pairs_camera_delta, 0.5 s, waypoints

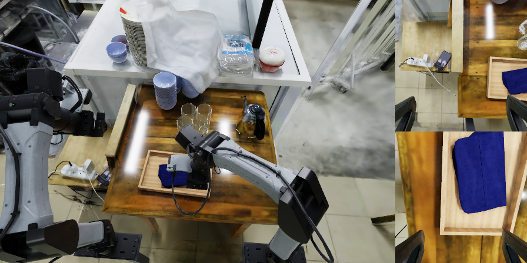R -12 153 774, -21 48 85, 3 -87 50, 86. L -329 -14 655, -1 11 99, 100 4 1, 98. Camera 852, 2 -57 -82

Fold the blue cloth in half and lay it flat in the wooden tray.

R: position x=+13 y=-16 z=-44 rotation rx=+1.8 ry=-5.1 rz=+6.7 grip=+12 | L: position x=+0 y=+0 z=+0 grip=+1
